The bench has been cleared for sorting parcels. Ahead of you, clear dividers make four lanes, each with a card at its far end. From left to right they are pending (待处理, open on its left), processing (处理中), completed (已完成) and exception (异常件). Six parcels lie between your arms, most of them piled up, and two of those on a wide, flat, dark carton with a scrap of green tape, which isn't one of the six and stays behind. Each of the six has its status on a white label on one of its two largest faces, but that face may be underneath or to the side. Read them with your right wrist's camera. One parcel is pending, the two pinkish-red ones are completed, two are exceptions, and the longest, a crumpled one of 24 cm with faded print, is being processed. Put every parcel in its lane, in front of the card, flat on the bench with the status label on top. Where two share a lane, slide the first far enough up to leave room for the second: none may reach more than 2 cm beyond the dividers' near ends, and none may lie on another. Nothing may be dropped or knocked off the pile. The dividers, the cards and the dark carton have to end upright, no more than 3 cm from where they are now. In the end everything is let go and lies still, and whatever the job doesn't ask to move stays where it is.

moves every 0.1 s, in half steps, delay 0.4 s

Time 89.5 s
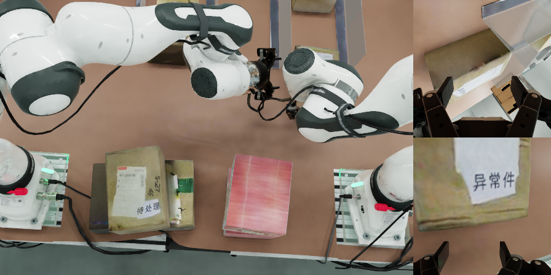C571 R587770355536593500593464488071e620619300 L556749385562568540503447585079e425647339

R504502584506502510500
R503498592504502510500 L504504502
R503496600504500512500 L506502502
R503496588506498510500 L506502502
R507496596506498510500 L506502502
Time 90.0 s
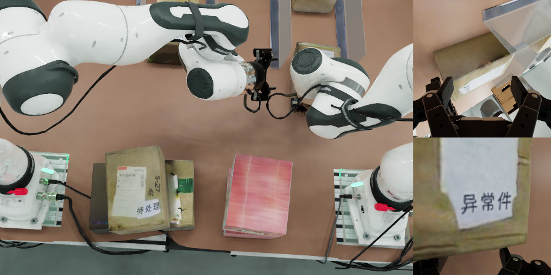C571 R590774365533594503594468488071e618619306 L554748384561568541503447585079e423645338

R507496602506496512500 L506502502
R507496590506496510500 L504502502
R509496596506496510500 L504502502
R509496598506494510500 L504502502
R507494590506494510500 L504502502
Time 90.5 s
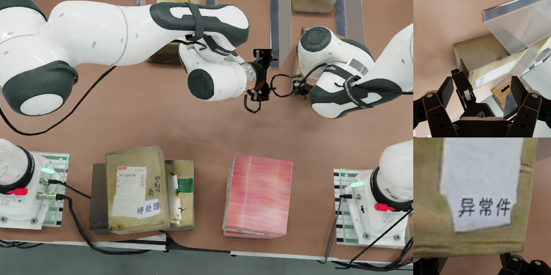C571 R591773379527596504596473488071e619620314 L554748384561568541503447585079e423645338

R509494588504496510500 L504502502
R508494580504496510500 L504502502
R506494574504496508500 L504502502
R504494566506496508500 L504502502
R502494558506496508500 L506502502
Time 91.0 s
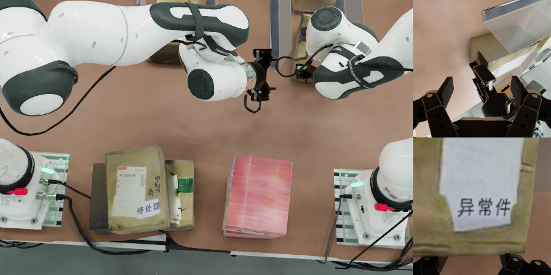C571 R593773393521598505597480489071e621621323 L554748384561568541503447585079e423645338

R501494544506498506500 L504502502
R503492540506498504500 L504502502
R503490540506498502500
R503490542508496502500
R505490544508496502500
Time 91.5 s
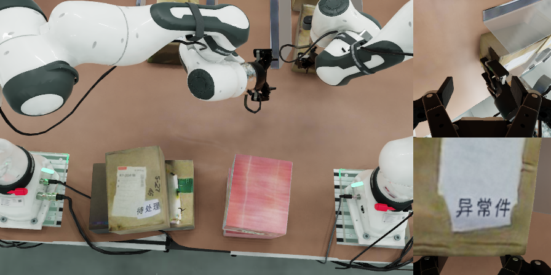C571 R594774400518598505598483491071e622622327 L554748384561568541503447585079e423645338

R507490546508496500500
R507490542508496500500
R505492536508496500500
R505492530508498500500
R505490528508498500500
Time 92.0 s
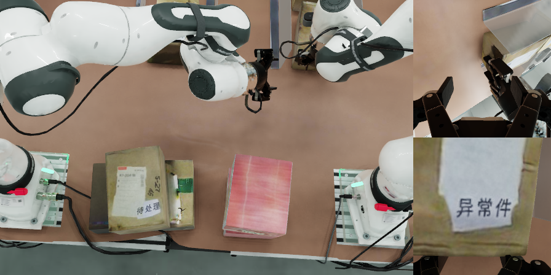C571 R594774403517598506598483491071e622623329 L554748384561568541503447585079e424646338

R505490528508498500500
R505490528508498500500
R505490522506500502500
R502494514
R500496506
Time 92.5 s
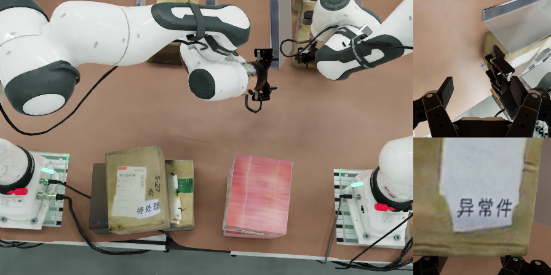C571 R594774404517598506598483492071e622623330 L554748384561568541502447585079e424646338

hold
hold
hold
R498484490 L500498498
R497470482 L500496496
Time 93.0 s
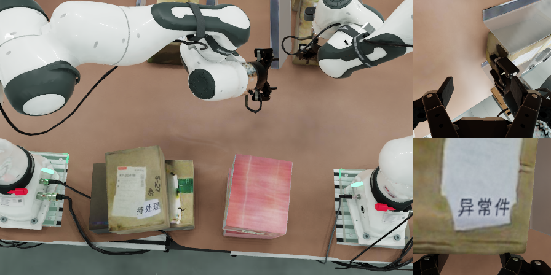C571 R595773407516598509598484492071e622622328 L554748384561568541503447585079e424646338

R493446464498500500500 L504488488496496498500
R489422448496502500500 L505478480494492496500
R490422442 L505476482494492496500
R486406418490498500500 L511456464488482492500
R481396395486498502500 L514436446482474491500
R473394385480498505500 L516420426476466487500
R469396383480500507500 L511412412476462485500
R469414391480500507518 L501420410476462487460
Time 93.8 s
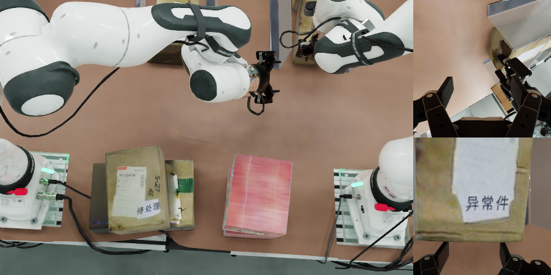C571 R591764405515599507599486490071e622621320 L557746380562568539499451587079e423645337

R469430401480498509518 L493432412476462487460
R474450417482498509517 L486450428480466489460
R472456421480498511500 L482458432480464489460
R466456423478500513500 L482460430478464487460
R466458429480498513500 L482466436480466489462
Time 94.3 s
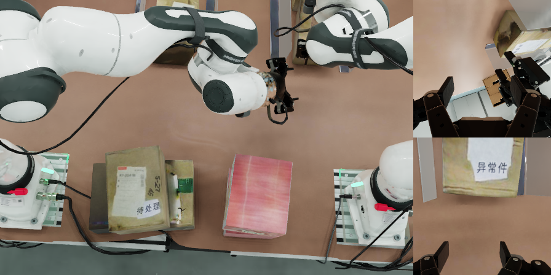C571 R584747389513599496599487490087e622619302 L564730364562568540477467592052e421641332

R462454429480498513500 L480464431480466487476
R458452423478498513500 L480462425480464485492
R462456427480498513500 L478468435482466485500
R458454425478498515500 L476468429483466482500
R456454423478498515500 L474468423481464481500
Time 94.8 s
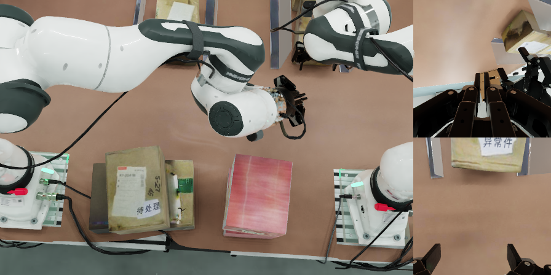C571 R580741381510599488599489490089e623619296 L566723351562567542460481590001e419637326

R460458429480498515500 L474474435486468484500
R458458427480498515500 L472474429485468482500
R456458421478498515500 L470474427485466478500
R460460427478498515500 L470476439487470480500
R458460425478498515500 L468476433487470478500
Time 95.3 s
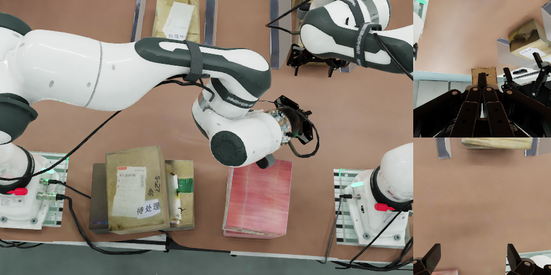C571 R574736373506597479599491489089e624619294 L566717336562565545444496583001e417636321

R456458421478498515500 L466476431489468474500
R460462427480498515500 L466480443491472476500
R458462423478498515500 L462482435491472474500
R456462421478500515500 L460482431489470472500
R460464427480500515500 L462482445491474474500
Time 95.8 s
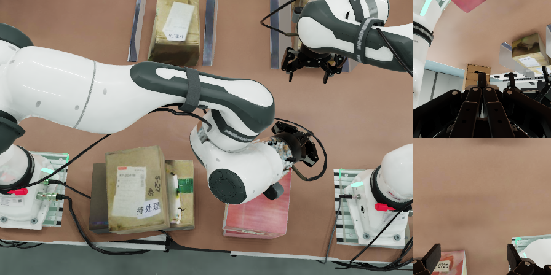C571 R569732365503595469599494489089e625619293 L565714321562562548432512572001e416635315

R456464425478500515500 L458482439491474472500
R454462421476500515500 L456484435491472470500
R458466427480500515500 L459486449493476474500
R456466425478500515500 L454488441491476470500
R454468421476502515500 L452488437489474466500
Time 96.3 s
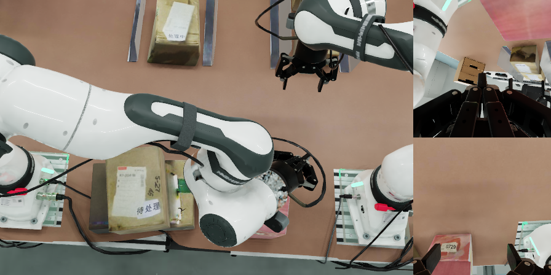C571 R563729358499592461599497489089e625619293 L561713307564557552425528560001e415634310

R458468429478502513500 L457490451491478470500
R456470427478502513500 L450492445491478468500
R452470423476502513500 L448492441491476466500
R456472429478502513500 L453492453493480470500
R454474427476502513500 L448496445491480466500
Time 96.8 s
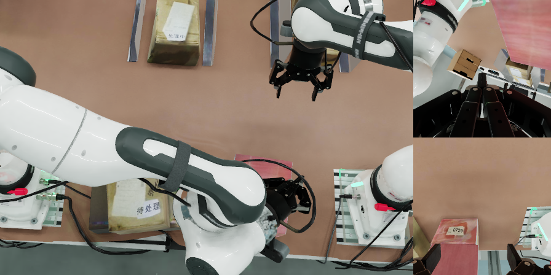C571 R559727350495588454599500489089e625619293 L556714295565552556424543548001e414634306

R452476425474502513500 L446500444489480464500
R456478431476502511500 L455500455491482468500
R454482427474502511500 L451502449491482466500
R452484423472502511500 L448506445489480462500
R456486429474500511500 L457506455491484466500
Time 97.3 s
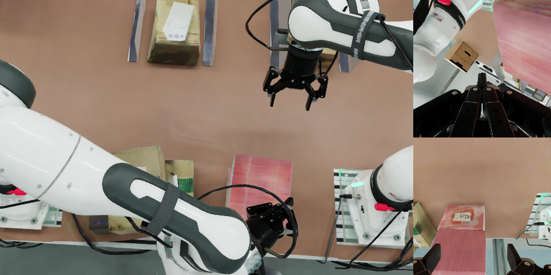C571 R553724342491584446599503487089e626619293 L548715282566545560428561534001e413634300

R456490427474500511500 L453510449489484464500
R454490427474500511500 L453512453489486464500
R456490429474500511500 L457510457489486466500
R460490433476500511500 L459508461491488470500
R464490437478500509500 L465506469493490472500
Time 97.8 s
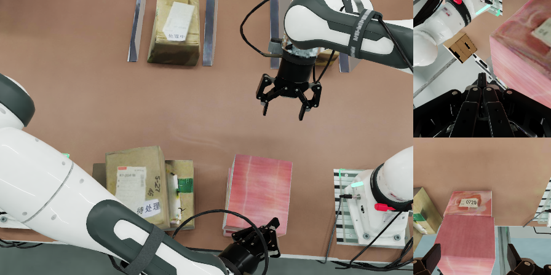C571 R548723336488579440599505486089e626619294 L541717272568539563436573523001e412634296

R468490443480500509500 L471504477495492474500
R472488445482500509500 L475502483497492478500
R475488449482502509500 L478500487497494480500
R477488451484502508500 L480498487497494482500
R479488451484500506500 L482498489499496482500
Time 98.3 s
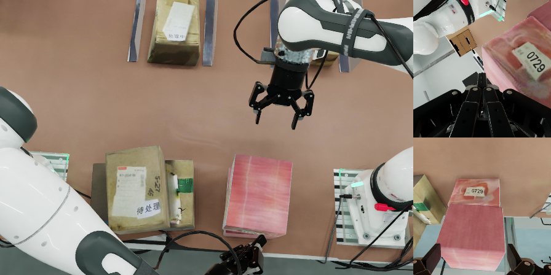C571 R543724330486574434599506485089e625618297 L534720264569534564446583513001e412636292

R479488453484500506500 L482498489499496482500
R477488451484500506500 L480498489500496484500
R479488455484500506500 L484498492500496486500
R481488459486500506500 L488494496502498488500
R483488460488500506500 L490494500502498488500
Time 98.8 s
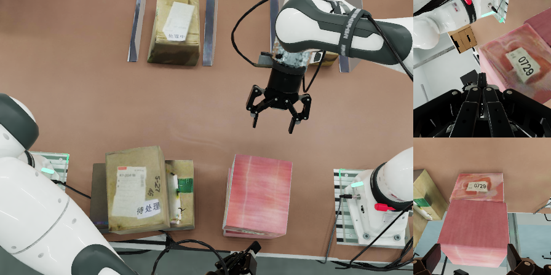C571 R542724328485572432599507484089e624618298 L531721261569531565451587509001e412636290

R483486462488500506500 L492492502502498490500
R483486462488500506500 L492492502502498490500
R483486462488500506500 L492492502502498490500
R487490468490500506500 L492494500502498492500
R493494480494500504500 L494496500502500494500
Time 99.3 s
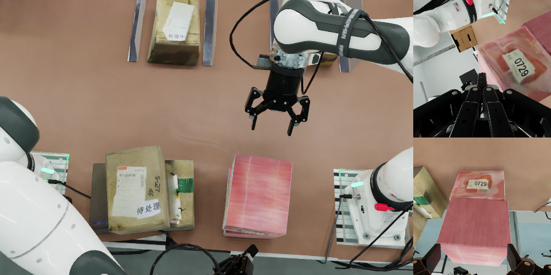C571 R541724327484570431599507484089e624618298 L530721260569531566453588508001e412637289

R498498490
hold
L502498504
L504498504
hold
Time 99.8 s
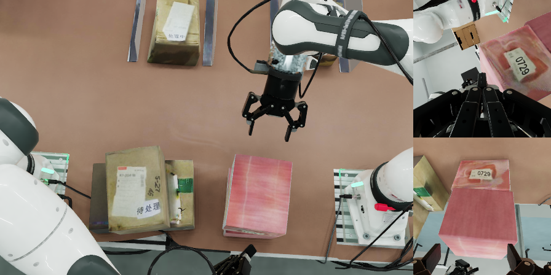C571 R539722322483567428598507484089e624618298 L529721260570527566457590509001e412637289

hold
hold
hold
hold
hold
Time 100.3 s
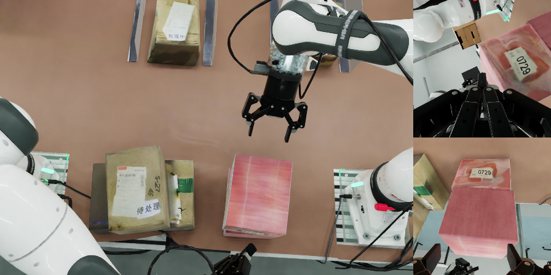C571 R539722322483567427598508484089e624618298 L529721261570527567457590509001e412637289

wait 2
R502514500 L502516500
R502530498 L502532502
R500558496 L502562504
R496582496 L500588506
R492578496 L500586506
R488586492 L500594508
R486592492 L502596510
R486582492 L502580508
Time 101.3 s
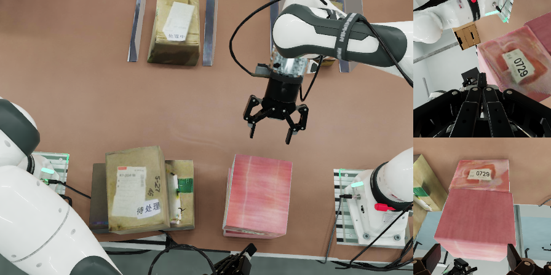C571 R540727321482567428598509484089e623618300 L529725261570527566457590509001e413638288

R483570482 L504568516
R481558473 L505554524
R481540469 L507536528
R483526468 L505522530
R485516470 L503514532
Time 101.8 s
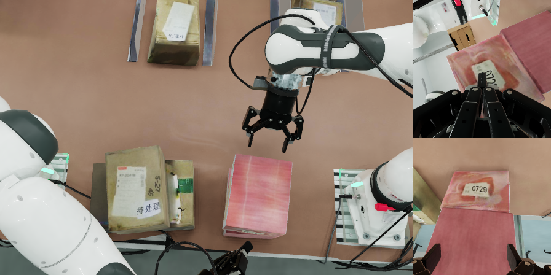C571 R540742319482566427598508483089e619619306 L529741264570527566457590509001e419643286

R487512472 L501510534500498502500
R491510470502498500500 L499506542500496502500
R493508466500496498500 L497504546500494500500
R495506460498496498500 L498502558502492500500
R497504448496494498500 L498500572504490500500
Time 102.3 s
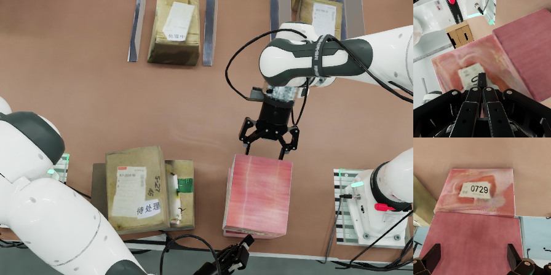C571 R539745314482565426598508484089e618619308 L531744268570526567457590510001e420645286

R498502438494492496500 L496496584506486500500
R500500430492492496500 L495494598506484500500
R500480434492492498500 L493474598506482504500
R502458438490492502500 L489454598508482506500
R498440442488492510500 L489436604508480512500
R496422446484492516500 L489420612511478518500
R495422452483494519500 L489422618511476520500
R495426456482494517500 L489430620511476520500
R495446452484494510500 L489452614508478516500
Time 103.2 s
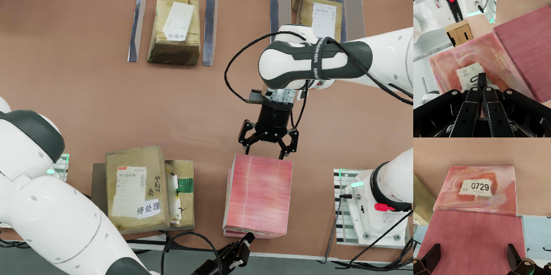C571 R538743313482565426598510484089e619619306 L531742269570526567457590510001e419644287

R492460444486494504500 L487472608508480512500
R492470438486492500500 L487486602508480510500
R490472434486492500500 L485492598508480510500
R490474434486492500500 L487490596508480508500
R490474434486492500500 L487490596506480508500
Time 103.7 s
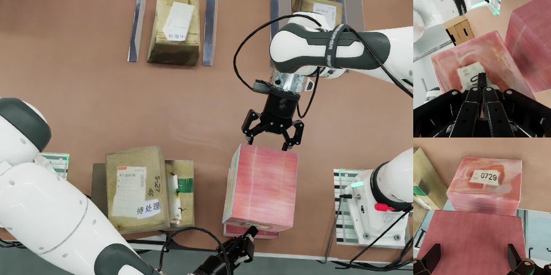C571 R539735316475561425597519484089e622618303 L532732272566529569451587511001e416640289

R490474434486492498500 L487490596506480508500
R490474434486492498500 L487490596506480508500
R490470442484490506500 L485486600508478516500
R489466448482490513500 L485482604513478522500
R489460458479488523500 L485474612515474532500
R489456466475486529500 L489466616517472538500
R489454476473484535500 L491462622519470543500
R488456484469482539500 L492460626523468545500
R486462492467480543500 L490464630525470549500
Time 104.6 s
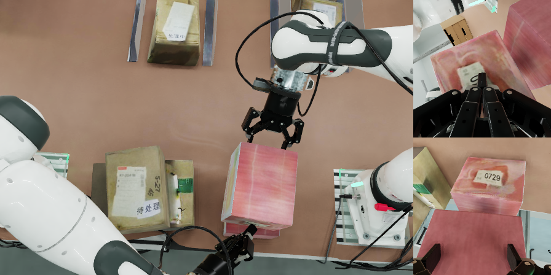C571 R538734318472559424596524484089e622618304 L531732273564531570446583513001e416639290

R486468496465478545500 L490468632528470553500
R490474500467474547500 L490474632528472555500
R494476500469472547500 L492480630528472555500
R496480500471470549500 L494484628528474555500
R500482500473468549500 L494486626528476553500
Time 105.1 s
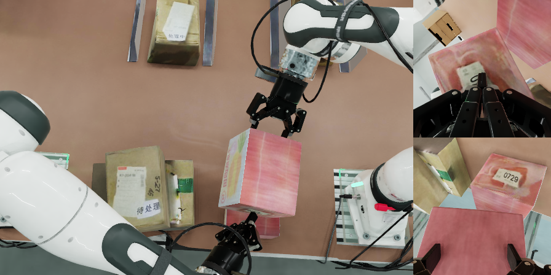C571 R538728325461546420587547485089e621619311 L531727282551537578426566517001e417639292

R504486502477466547500 L496490624528480553500
R508488502479464547500 L498492624528482553500
R510490504481464547500 L498494626528484553500
R512490506483464546500 L498494626528486553500
R512494506485462546500 L498494626528488553500
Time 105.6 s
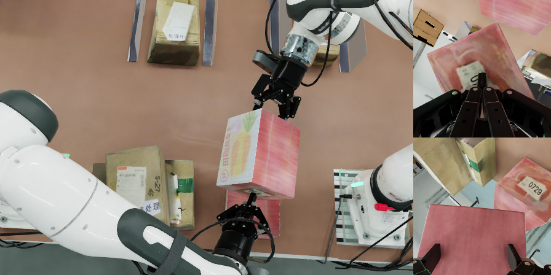C571 R538725336456525414568572486089e617623328 L531723293536536586410539521001e420641293

R514496506487462548500 L500494626530488553500
R512498506489462548500 L500494626530492553500
R512500508491462548500 L502494626530494553500
R512502508493464548500 L504494626530496553500
R510504510495464548500 L506494626530498553500
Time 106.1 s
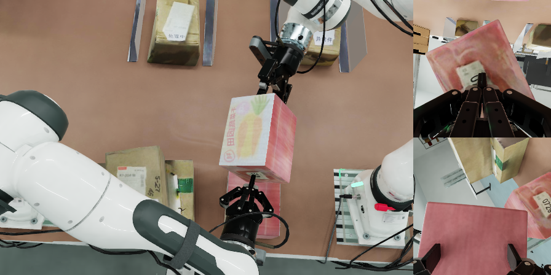C571 R539723346460510409543590491089e614631344 L531723304527532591404508525001e423644294

R508504510497464546500 L504496624528500553500
R508506510499464546500 L501498622528502553500
R506508510499464546500 L499500622528502553500
R506510512501464546500 L497502622528504553500
R504512512503464546500 L497504620525504551500
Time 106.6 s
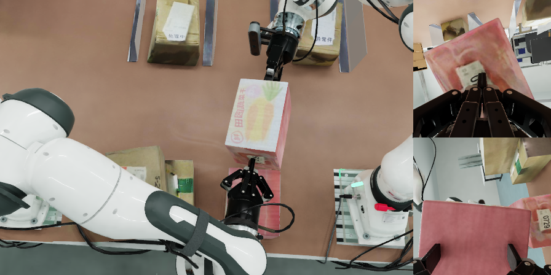C571 R541724355469501405513599497089e613640356 L531724314521526594407476528001e425646296

R504514514505464546500 L495508620525504551500
R506518514507464544500 L495510620523504551500
R506520514507464542500 L497512618524504553500
R502524514509464542500 L497514618522504553500
R500526514509464540500 L497514616521506551500
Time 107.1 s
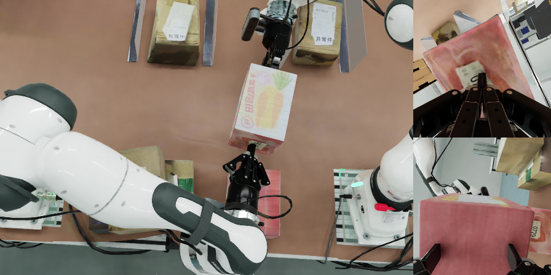C571 R543726366481502402479598506089e611650365 L531726325521518596422444528001e427647298

R496528512511464540500 L497516614521506551500
R492528512513466538500 L495516614521506549500
R488530512515466538500 L495514612519506549500
R486530510517466536500 L495514612519506549500
R482532509519468535500 L493514610517506548500
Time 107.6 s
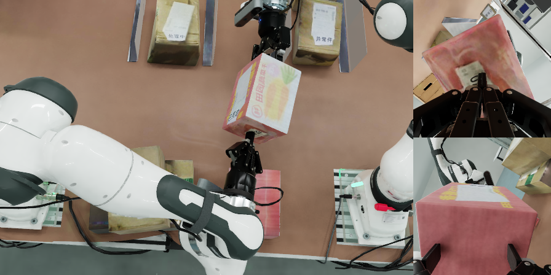C571 R545730374492510401454588513089e610657370 L531729333524514596442423526001e428647300

R478534509521468533500 L491514608517506548500
R476534505523468531500 L487514606515508548500
R476534501523468531500 L485514604515508548500
R476532495523468529500 L483512603513508546500
R478532489523468529500 L479508603513508546500
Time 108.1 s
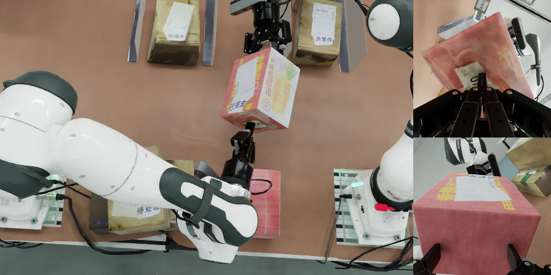C571 R545735383501528404430568519089e608661372 L533734342530511595471407520001e428647303

R480530485523468529500 L477508603511508546500
R481528481525468527500 L475506605511508546500
R483526478527470527500 L473506607509508544500
R487526472527470525500 L473506605507508544500
R489530468527472525500 L471506605505506544500
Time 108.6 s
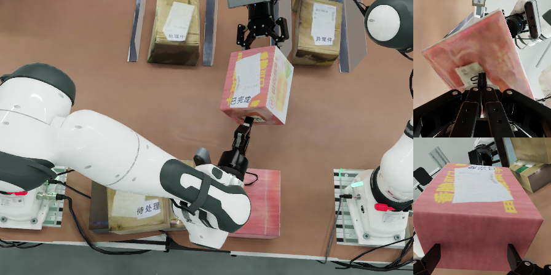C571 R543741389506545411415549519089e607660371 L533741347537514592496401516001e428646306

R493532462527474525500 L471506605505506544500
R495536460525476525500 L471508605505506544500
R495538456525476527500 L473510605503506544500
R495544454523478525500 L475516607501504542500
R495550452523478525500 L479520607501504540500
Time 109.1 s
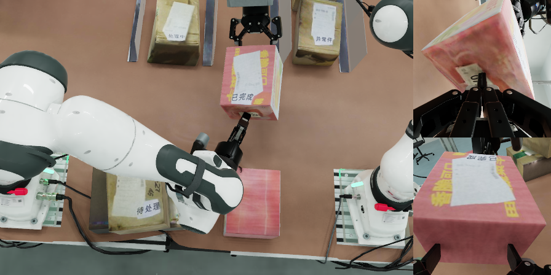C571 R539748397505565424404525515089e608655368 L532748353542523588523404514001e426643311

R493556448521480521500 L483524607501502536500
R492558444515482518500 L485524604503500530500
R496544436506486510500 L487510598505498520500
R496538432500488504500 L491508594508494514500
R496534430498488500500 L493506594510492510500
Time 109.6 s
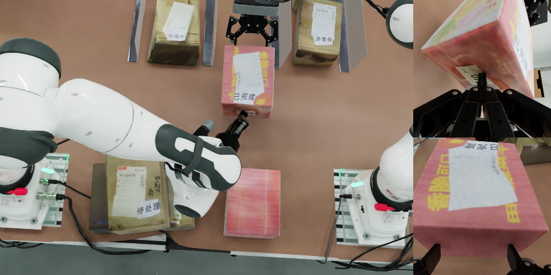C571 R535758403493580441400498509089e611648364 L531759357543540581550415515000e425642315

R496532430496488498500 L493504594510492508500
R496530430494488498500 L497504594510490506500
R496526430492490496500 L497498594510490506500
R498526430492490494500 L499494594510488502500
R498528430490490494500 L499494594510488500500
